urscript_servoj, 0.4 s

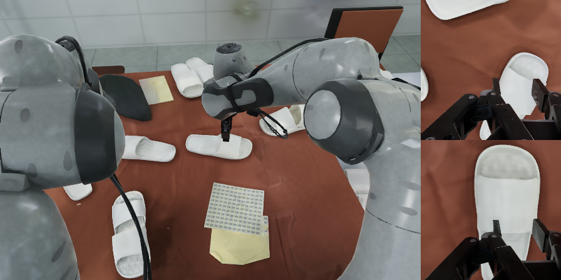R joints -12 39 28 -97 -26 130 -50, 659 -94 84, 0 -2 -100, -98 20 -1, 42. L joints -15 23 24 -114 -14 139 100, 629 308 145, 10 1 -100, 99 12 10, 41. Camera -40 21 860, 66 -5 -75, -8 -100 0
servoj([-0.2134, 0.6849, 0.4937, -1.7003, -0.4489, 2.2724, -0.8750]) # right
rq_move(133) # right
servoj([-0.2651, 0.3975, 0.4125, -1.9816, -0.2364, 2.4304, 1.7502]) # left
rq_move(134) # left

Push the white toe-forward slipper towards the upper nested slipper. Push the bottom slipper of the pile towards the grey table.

servoj([-0.1298, 0.7742, 0.4931, -1.5629, -0.4411, 2.2208, -0.8135]) # right
rq_move(132) # right
servoj([-0.1729, 0.5880, 0.3345, -1.7518, -0.2567, 2.3386, 1.9442]) # left
rq_move(132) # left
